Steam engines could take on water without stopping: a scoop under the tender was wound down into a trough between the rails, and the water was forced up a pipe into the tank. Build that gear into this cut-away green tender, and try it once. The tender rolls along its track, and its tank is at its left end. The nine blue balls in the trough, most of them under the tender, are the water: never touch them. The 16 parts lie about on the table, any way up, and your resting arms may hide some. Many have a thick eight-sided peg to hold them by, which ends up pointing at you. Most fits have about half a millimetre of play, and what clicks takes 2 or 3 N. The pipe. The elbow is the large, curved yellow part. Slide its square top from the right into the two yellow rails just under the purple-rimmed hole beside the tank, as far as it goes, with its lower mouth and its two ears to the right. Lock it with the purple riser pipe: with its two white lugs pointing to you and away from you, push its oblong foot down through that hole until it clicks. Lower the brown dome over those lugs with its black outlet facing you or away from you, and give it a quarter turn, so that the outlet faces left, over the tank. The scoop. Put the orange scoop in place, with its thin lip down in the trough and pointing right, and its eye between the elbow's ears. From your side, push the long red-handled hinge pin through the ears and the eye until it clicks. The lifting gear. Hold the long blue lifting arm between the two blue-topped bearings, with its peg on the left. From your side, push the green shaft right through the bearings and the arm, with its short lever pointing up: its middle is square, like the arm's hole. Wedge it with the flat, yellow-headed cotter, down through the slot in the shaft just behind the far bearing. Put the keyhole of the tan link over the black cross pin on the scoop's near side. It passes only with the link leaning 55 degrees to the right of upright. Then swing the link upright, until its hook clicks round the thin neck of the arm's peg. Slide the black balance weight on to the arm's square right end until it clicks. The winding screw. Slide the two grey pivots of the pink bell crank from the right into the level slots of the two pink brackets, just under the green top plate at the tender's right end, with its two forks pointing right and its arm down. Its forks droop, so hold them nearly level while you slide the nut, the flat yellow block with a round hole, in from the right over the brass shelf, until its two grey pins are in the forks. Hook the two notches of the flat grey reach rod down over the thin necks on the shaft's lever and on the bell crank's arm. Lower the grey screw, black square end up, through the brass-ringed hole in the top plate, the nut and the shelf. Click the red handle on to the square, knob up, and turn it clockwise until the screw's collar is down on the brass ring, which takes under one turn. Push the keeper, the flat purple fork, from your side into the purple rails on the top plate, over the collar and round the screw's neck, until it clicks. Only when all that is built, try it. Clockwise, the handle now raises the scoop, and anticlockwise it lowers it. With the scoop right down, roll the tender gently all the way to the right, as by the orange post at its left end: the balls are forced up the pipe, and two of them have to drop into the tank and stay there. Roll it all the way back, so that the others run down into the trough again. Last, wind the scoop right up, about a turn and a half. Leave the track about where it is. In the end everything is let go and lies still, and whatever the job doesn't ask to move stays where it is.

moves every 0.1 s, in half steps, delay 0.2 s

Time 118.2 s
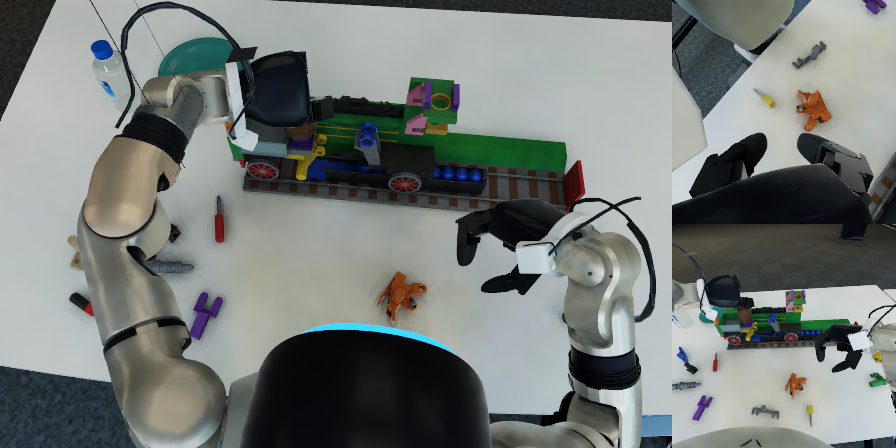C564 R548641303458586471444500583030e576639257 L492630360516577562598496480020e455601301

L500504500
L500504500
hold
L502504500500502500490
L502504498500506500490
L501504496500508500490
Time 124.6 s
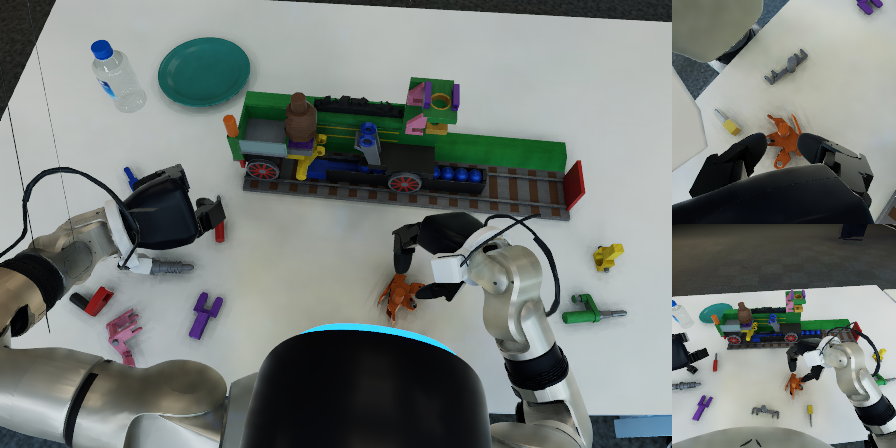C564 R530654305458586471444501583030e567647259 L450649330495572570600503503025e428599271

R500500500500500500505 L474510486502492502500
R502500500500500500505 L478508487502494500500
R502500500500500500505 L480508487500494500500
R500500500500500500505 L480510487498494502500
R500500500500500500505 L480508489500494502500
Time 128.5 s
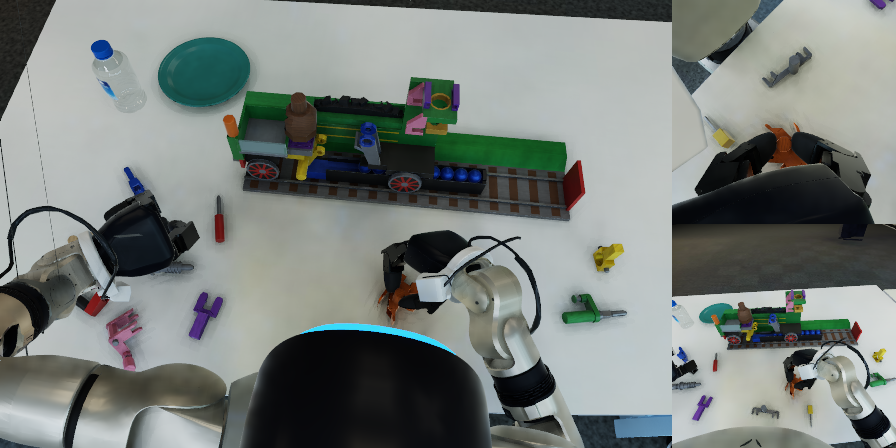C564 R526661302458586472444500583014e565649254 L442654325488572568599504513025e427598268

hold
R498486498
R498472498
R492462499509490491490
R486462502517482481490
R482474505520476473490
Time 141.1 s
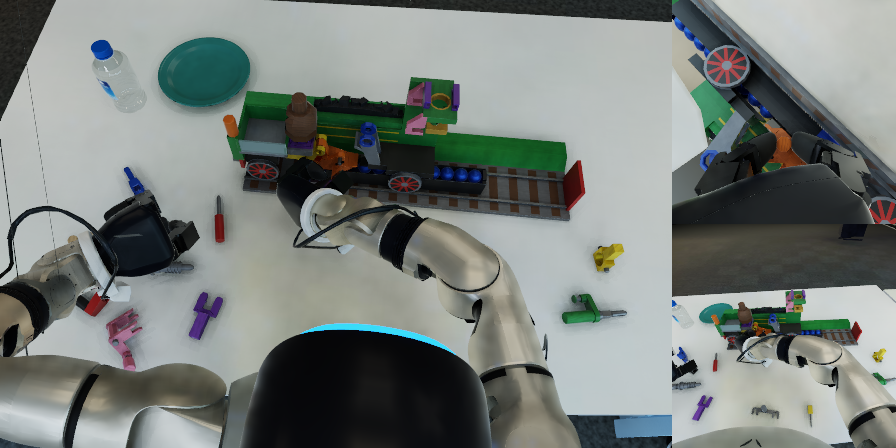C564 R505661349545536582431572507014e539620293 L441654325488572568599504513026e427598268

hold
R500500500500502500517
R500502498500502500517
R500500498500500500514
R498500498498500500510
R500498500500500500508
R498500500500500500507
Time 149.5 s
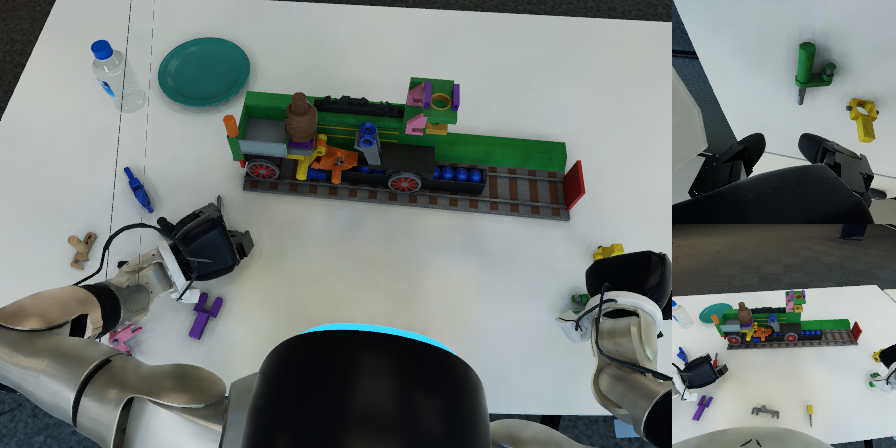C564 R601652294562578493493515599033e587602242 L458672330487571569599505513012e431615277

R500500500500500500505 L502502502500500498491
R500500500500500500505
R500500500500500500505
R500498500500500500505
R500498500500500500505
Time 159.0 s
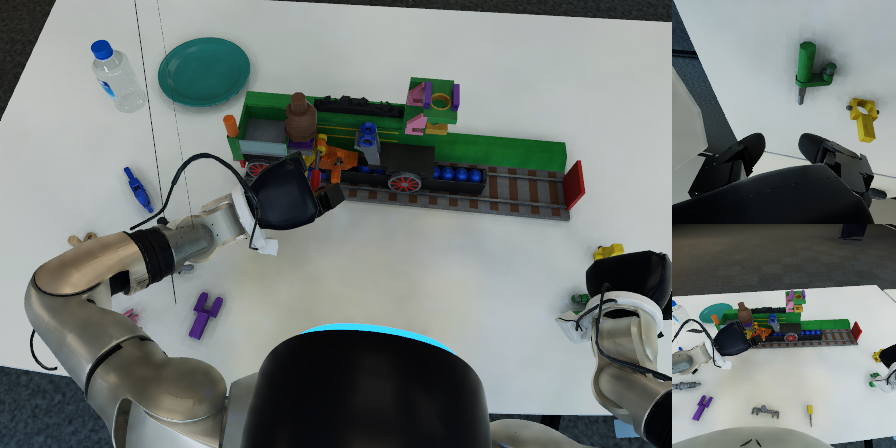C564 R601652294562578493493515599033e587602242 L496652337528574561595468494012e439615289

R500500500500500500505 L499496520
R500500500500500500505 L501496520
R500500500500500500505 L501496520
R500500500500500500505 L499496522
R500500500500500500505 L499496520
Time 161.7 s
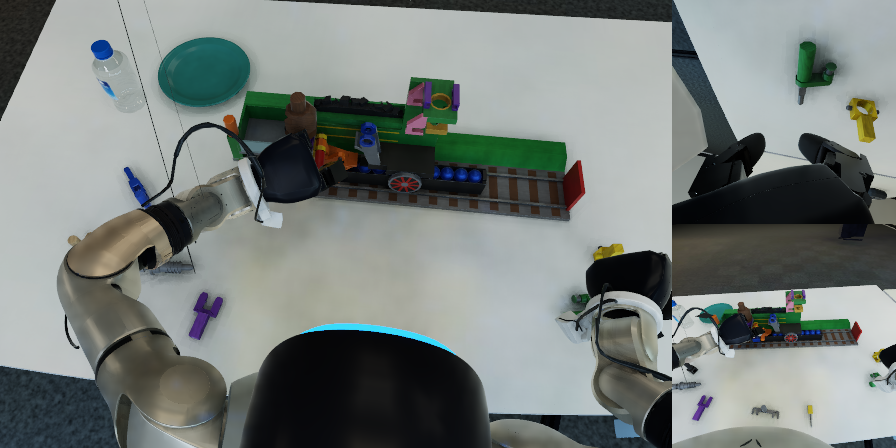C564 R601652294562578493493515599033e587602242 L497652347528575560595469495012e445616294

R500500500500500500505 L501498510
R500500500500500500505 L500500500500500500491
R500500500500500500505 L500500500
R500500500500500500505
R500500500500500500505
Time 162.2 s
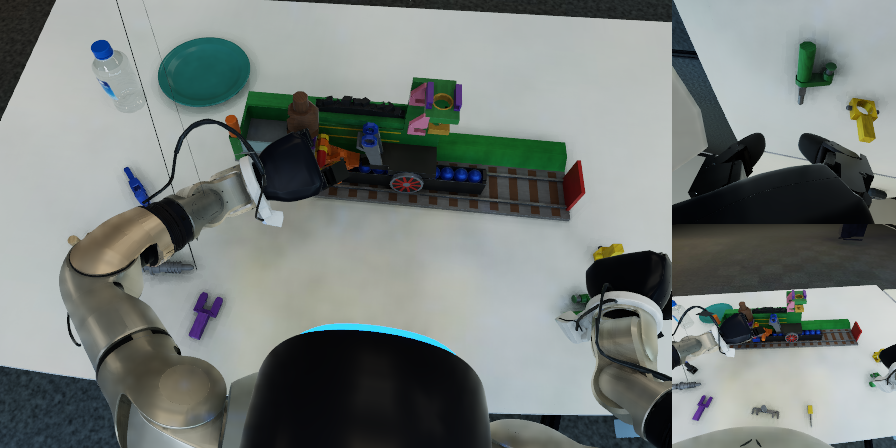C564 R601652294562578493493515599033e587602242 L497652347529575559595469494012e445616294

R500500500500500500505
R500500500500500500505 L496500501
R500500500500500500505 L496500499
R500500500500500500505 L496500499500500500518
R500500500500500500505 L496500501500500500518
R500500500500500500505 L498502500500500500514
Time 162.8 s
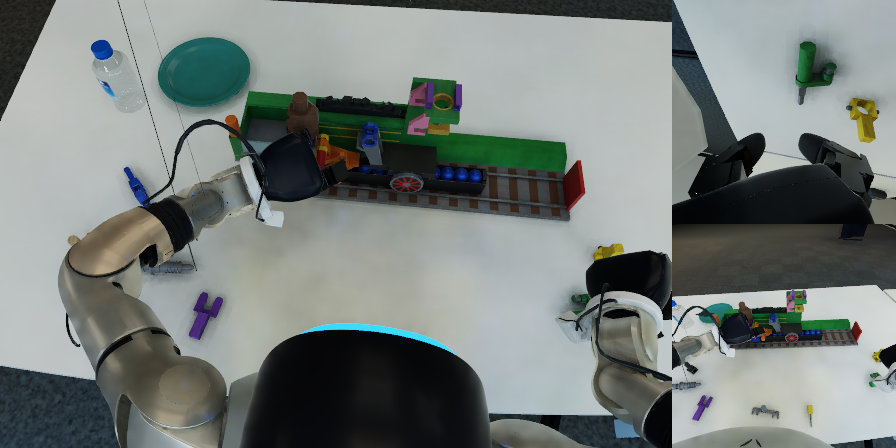C564 R601652294562578493493515599033e587602242 L497652347528575559595469494012e445616294

R500500500500500500505 L500502498498500500510
R500500500500500500505 L500502498498502500508
R500500500500500500505 L500502498498502500506
R500500500500500500505 L500502498498502500506
R500500500500500500505 L500502498500500500505
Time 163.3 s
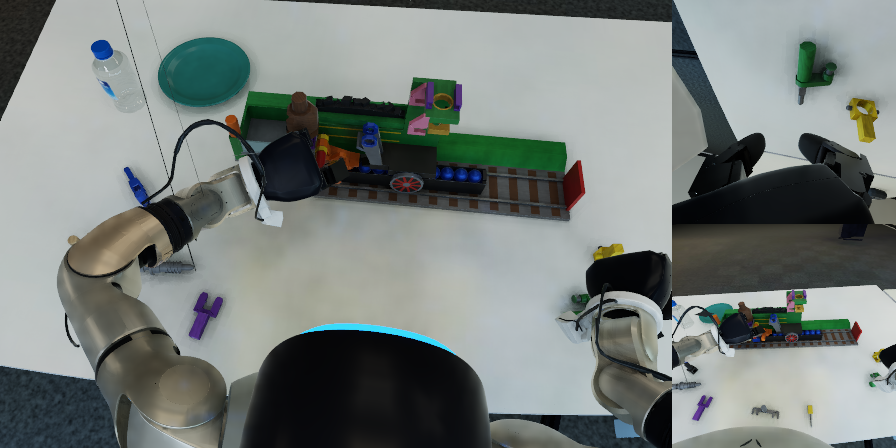C564 R601652294562578493493515599033e587602242 L497652347529575559595469494019e445616294

R500500500500500500505 L500500500500500500505
R500500500500500500505 L492484487500500500505
R500500500500500500505 L484470474500498500505
R500500500500500500505 L467470470496486499505
R500500500500500500505 L456482474490476499505
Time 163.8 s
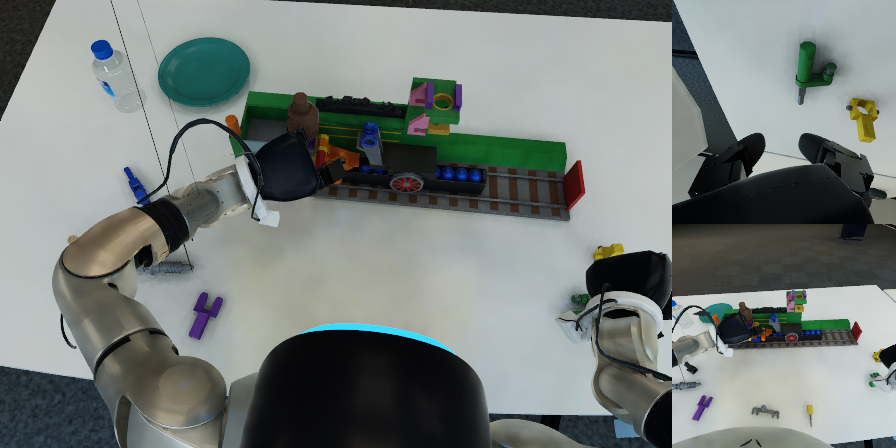C564 R601652294562578493493515599033e587602242 L494649346527575560595470495020e442614292

R500500500500500500505 L443496486486466500507
R500500500500500500505 L440502493486462500507
R500500500500500500505 L439506497486460500509
R500500500500500500505 L435506499486460500508
R500500500500500500505 L435508499486460500509
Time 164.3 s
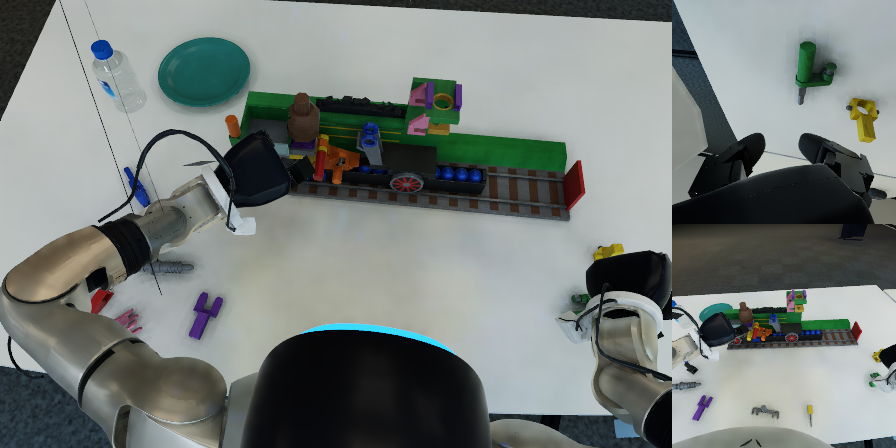C564 R601652294562578493493515599033e587602242 L481648343511581557593472522022e435610285

R500500500500500500505 L433508500486460500508
R500500500500500500505 L431508500486460502509
R500500500500500500505 L431508500486460502508
R500500500500500500505 L429510498486460502507
R500500500500500500505 L429510498486458502506
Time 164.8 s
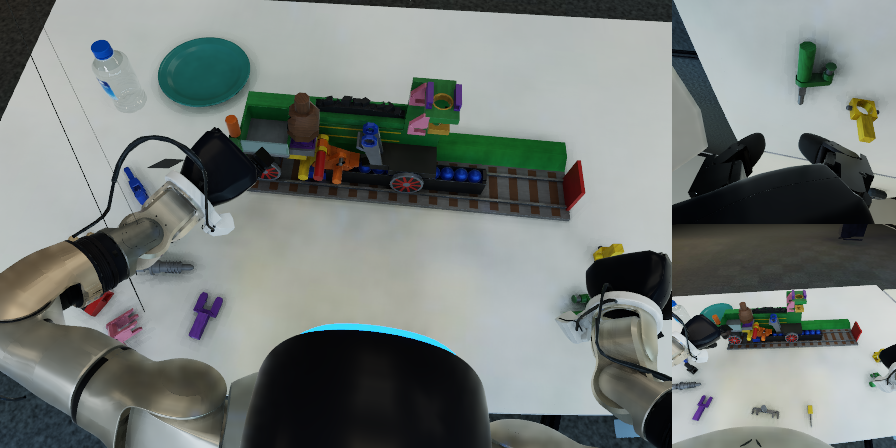C564 R601652294562578493493515599033e587602242 L466650343493587549582477553027e431607280

R500500500500500500505 L427510499486458502506
R500500500500500500505 L427510499486458504505
R500500500500500500505 L425512499484458504505
R500500500500500500505 L421512499484458504505
R500500500500500500505 L419510500486456504505
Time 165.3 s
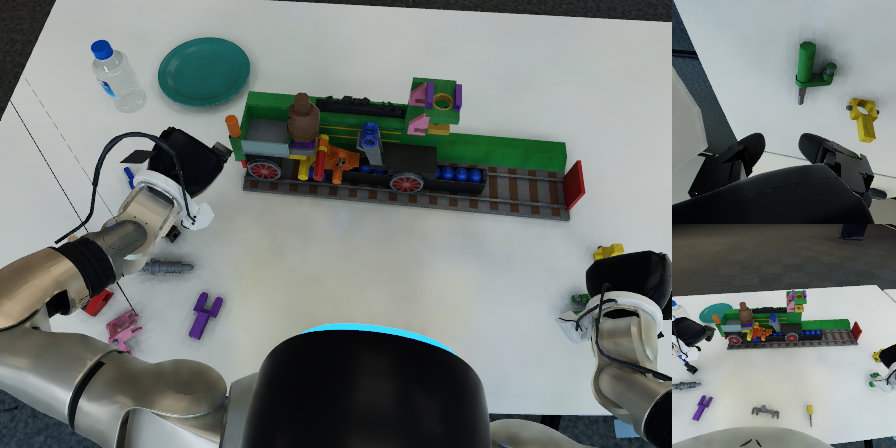C564 R601652294562578493493515599034e587602242 L451652343479592534562485577029e430606278

L421508499487458506505
L445506498491472505505
L451506499492476503505
L455506498492476503505
L454504501492476503505
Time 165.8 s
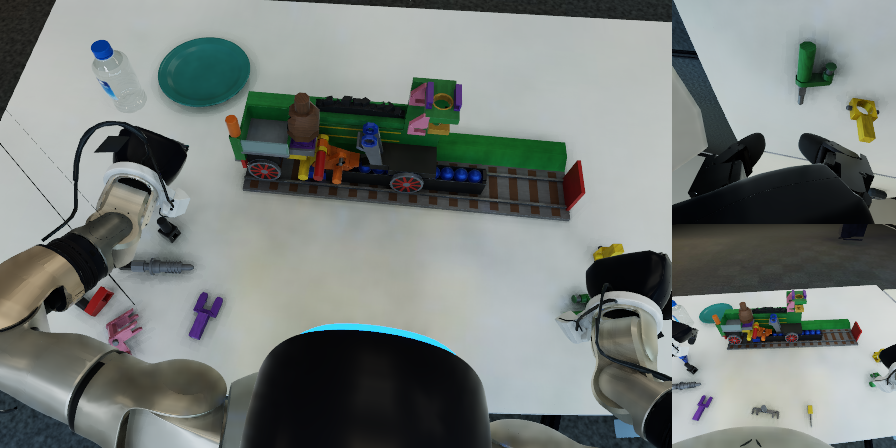C564 R601652294562578493493515599034e587602242 L438654343470594519541494591029e430606278

L464502501494482503505
L470502500494484503505
L474504500496486503505
L476504500497488505500
L473502498497488505500
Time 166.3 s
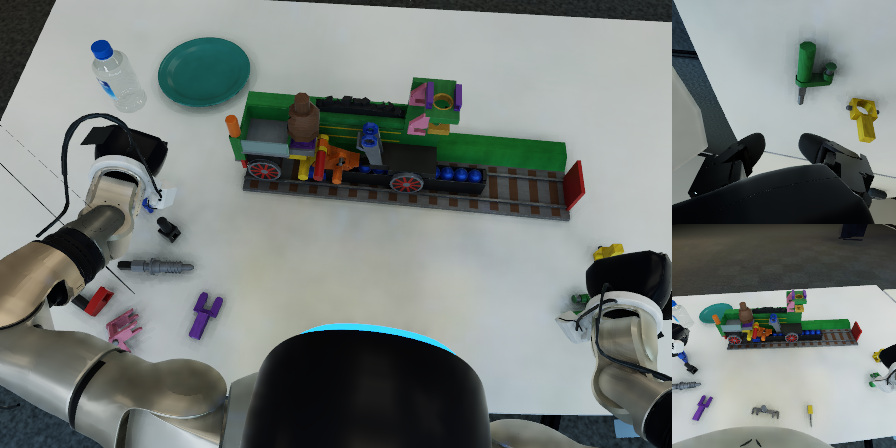C564 R601652294562578493493515599034e587602242 L431654343468594510528499596029e431606279

L475502498497490505500
L475502498496490503500
L480502499496492503500
L486502498496494503500
L492504499
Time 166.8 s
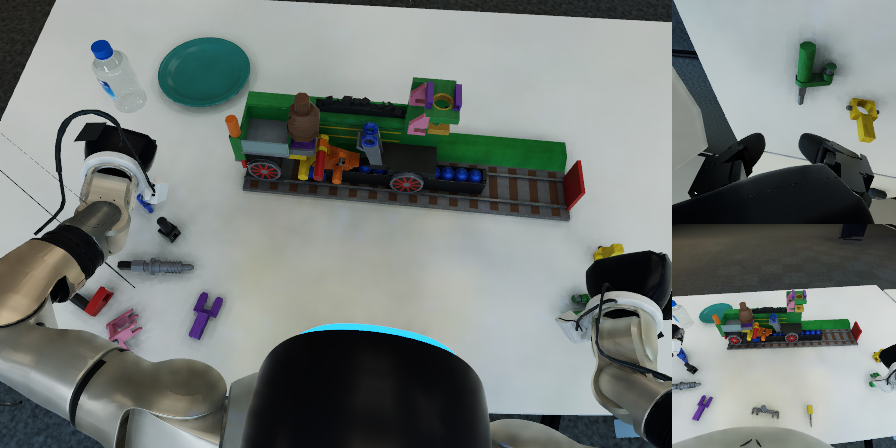C564 R601652294562578493493515599034e587602242 L427654343466594506520501598029e431606280

L493504497
L493502497
L493502497
L493502497
L493502497
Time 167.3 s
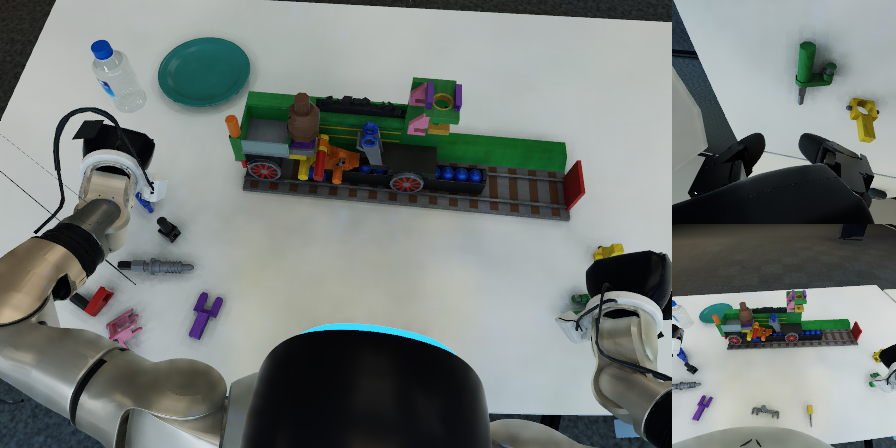C564 R601652294562578493493515599034e587602242 L427655343466594505519502598030e431607280

L494502499
L496500499
L496500499
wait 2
L510514497
L520524495
L520520497
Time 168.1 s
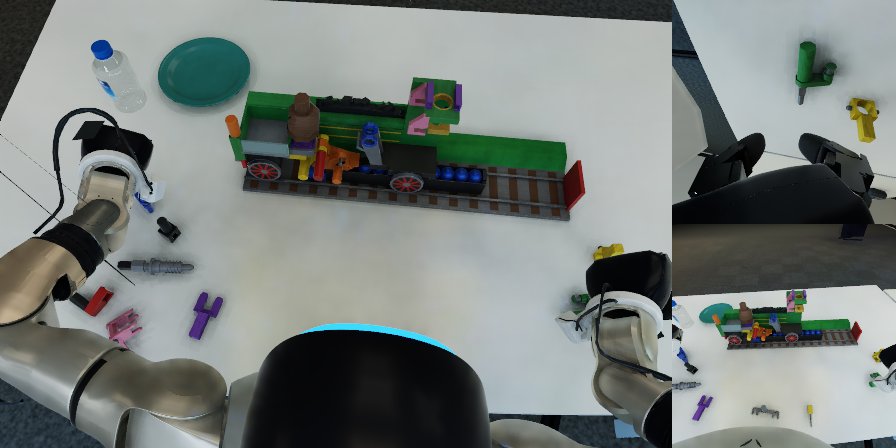C564 R601652294562578493493515599034e587602242 L426655343465594504519503598030e431607280

L514520500
L504524501
L502524502
L498520502
L498512502
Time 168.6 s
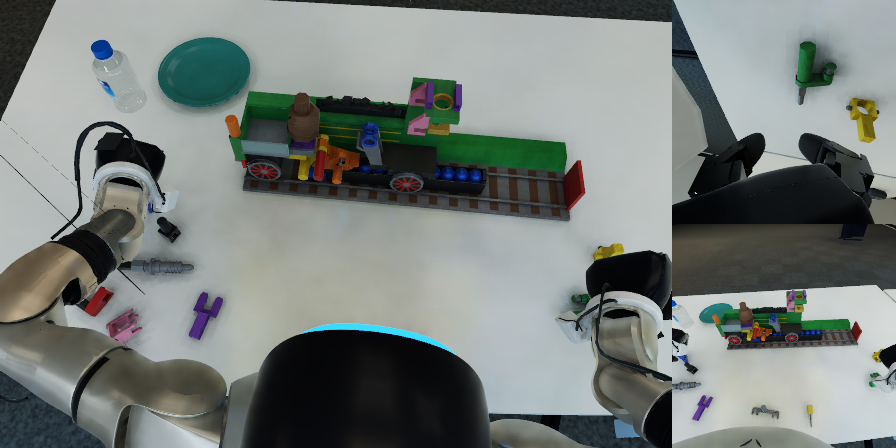C564 R601652294562578493493515599034e587602242 L429661342465594504519503598030e432610281

L499512504
L497514505
L496516503
L496514503
L500510502502502500468
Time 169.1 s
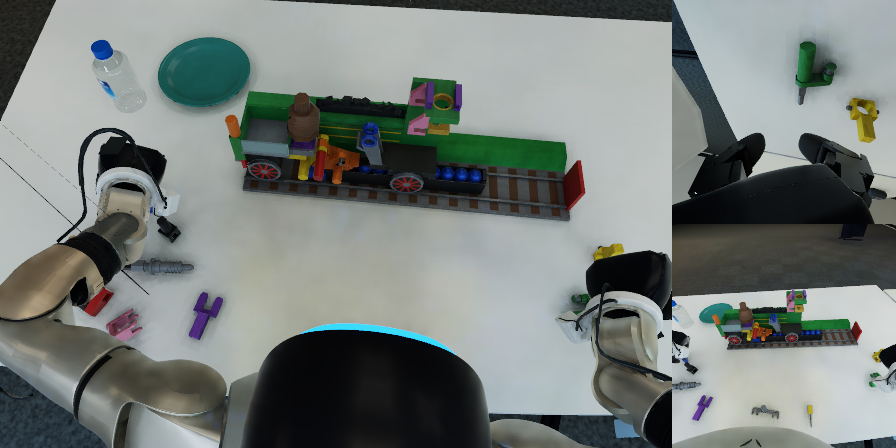C564 R601652294562578493493515599034e587602242 L428664342465594505519502598030e433612281

L502506502502502500468
L502502500500502500480
L502502500500502500490
L502502500500500500490
L502502500500500500490
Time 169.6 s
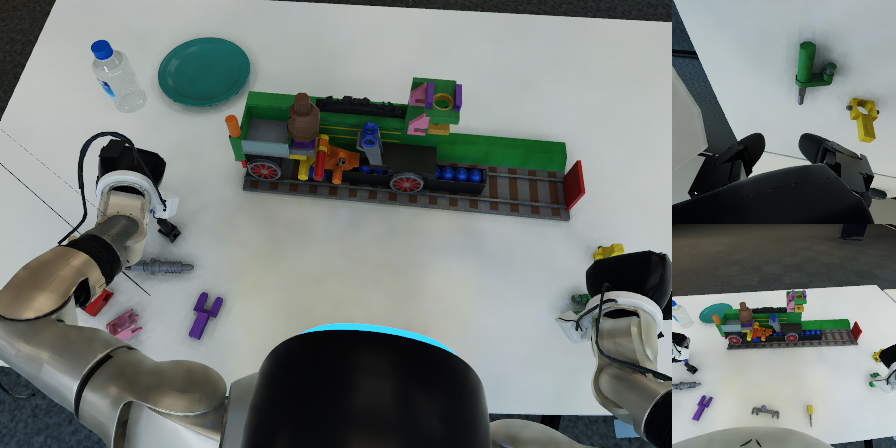C564 R601652294562578493493515599034e587602242 L428665343465593506519501598012e432611281

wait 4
L502486500
L504470499500502498490
L515450494500516498490
L525438488502530500490
L538440484502540500490
L548448485502546498490
L552454484504550497490
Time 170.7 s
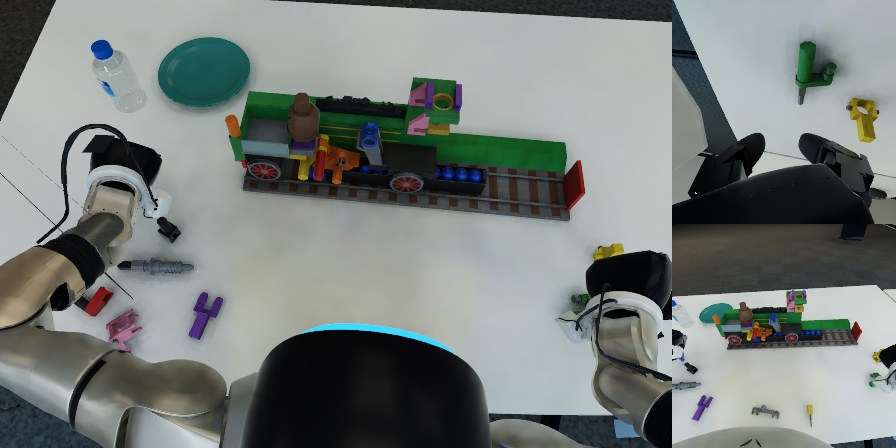C564 R601652294562578493493515599034e587602242 L430656339465593508532503595012e430605277

L548458483504550497490
L548462483504550497490
L548462483502548498490
L548466483502548498490
L548468481502548498490
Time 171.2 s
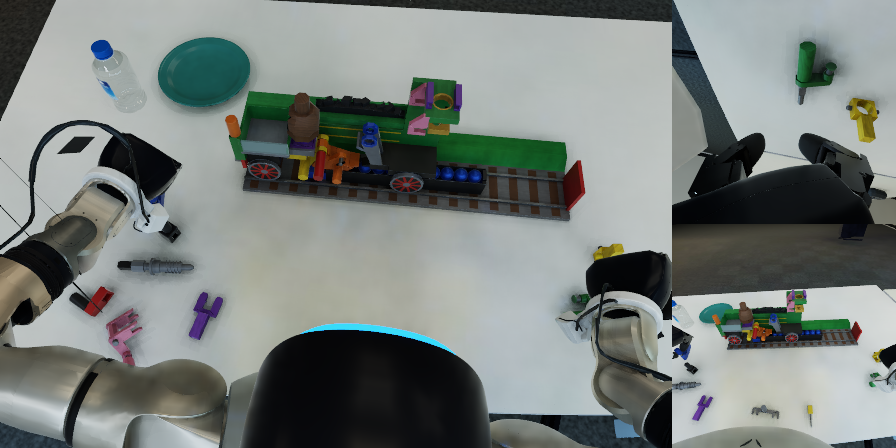C564 R601652294562578493493515599034e587602242 L439649335472594520563503577012e428598272

L545474479502548498490
L543476480504548499490
L543480480504548499490
L542482480502546498490
L542484480502546498490
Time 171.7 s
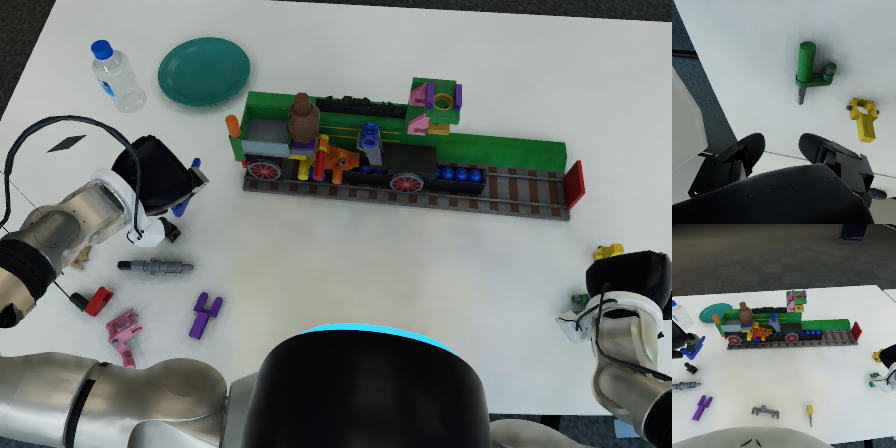C564 R601652294562578493493515599034e587602242 L449644330481594529587502550012e428595269

L540488480502546498490
L542494480502546498491
L542496480502546498491
L540498482502546498491
L542502482502546498491
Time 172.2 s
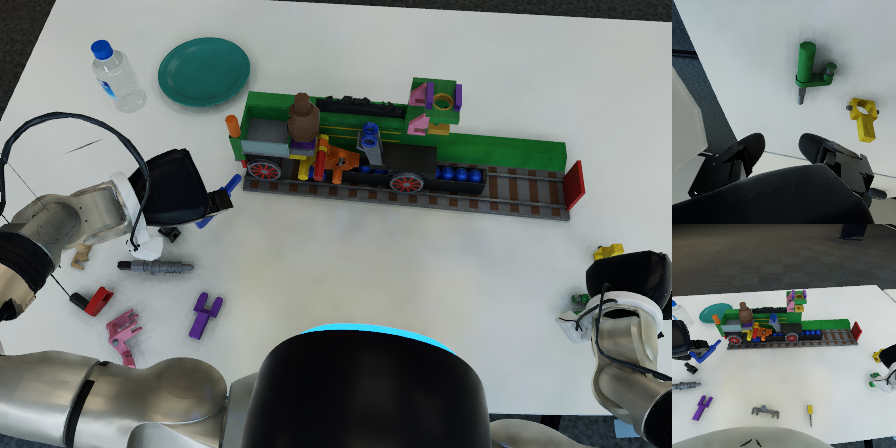C564 R601652294562578493493515599034e587602242 L458644324493594534599502515012e429595271

L540506480502544498491
L540508480502544498491
L542512480502546498491
L542514480502546498491
L540518480502544498491
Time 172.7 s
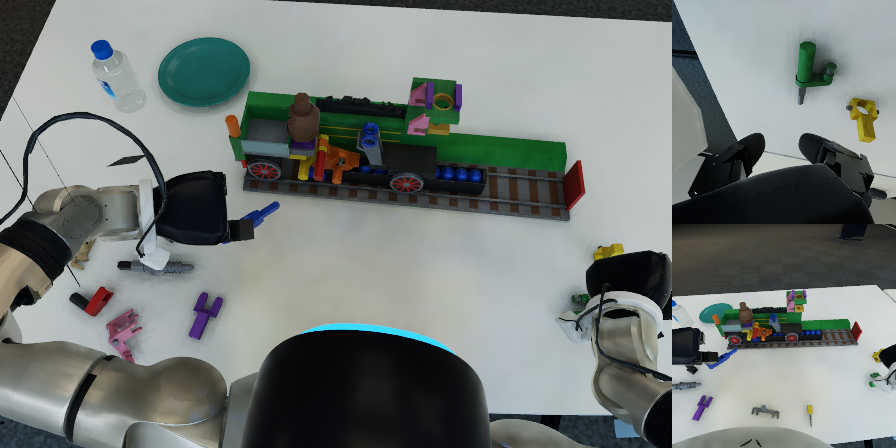C564 R601652294562578493493515599034e587602242 L467647319506594534598501479012e430598275

L540520482502544498491
L542526480500544498491
L540528480500544498491
L524518486500528498491
L517518491500520498491
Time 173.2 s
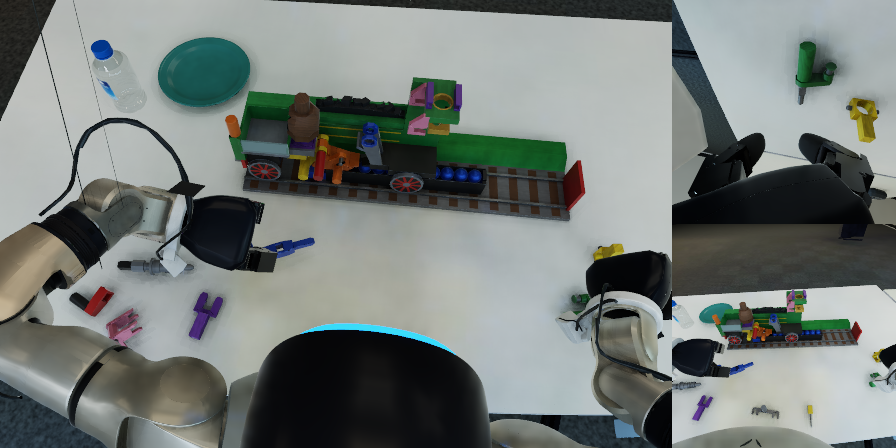C564 R601652294562578493493515599034e587602242 L476653315518594530584501446012e432603281

L515520494500514498491
L517524493499514496491
L513520494499512496491
L512516496499506496491
L508512499
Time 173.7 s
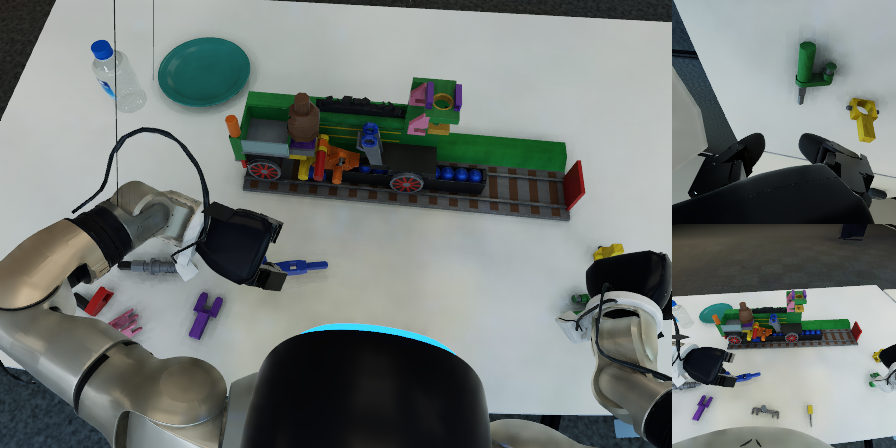C564 R601652294562578493493515599034e587602242 L478658313521594527576502435012e434607285

L506512501
L506512501
L506512499
L506506499
L506500501
